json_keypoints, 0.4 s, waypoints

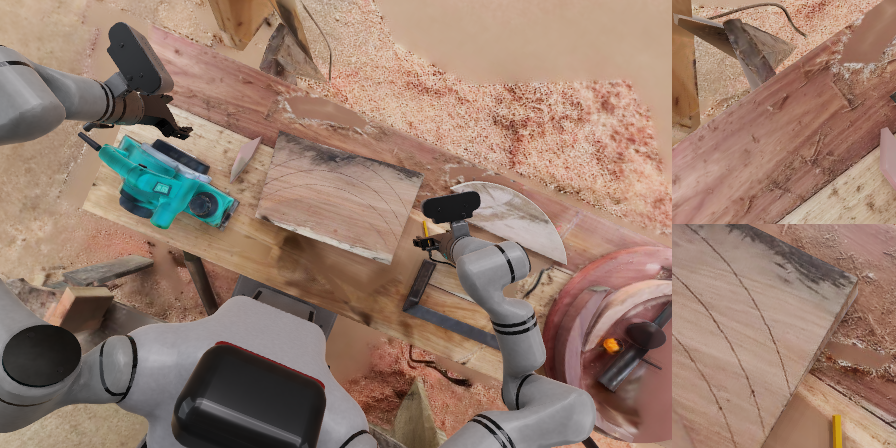R 313 -250 82, 0 0 -100, 57 -82 0, 63. L 334 330 186, 15 -8 -99, -58 -81 -2, 63. Camera 322 -4 920, -8 -4 -100, 39 -92 0
{"right": {"points": [312.8, -250.6, 202.1, 288.8, -215.8, 82.3, 336.4, -284.4, 81.9]}, "left": {"points": [316.6, 340.2, 304.6, 309.9, 296.1, 185.6, 358.2, 364.0, 186.9]}}

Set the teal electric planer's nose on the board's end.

{"right": {"points": [312.7, -250.6, 202.0, 288.5, -215.5, 82.2, 336.5, -284.7, 81.8]}, "left": {"points": [288.7, 423.1, 320.9, 257.2, 389.6, 202.4, 330.6, 430.7, 201.1]}}
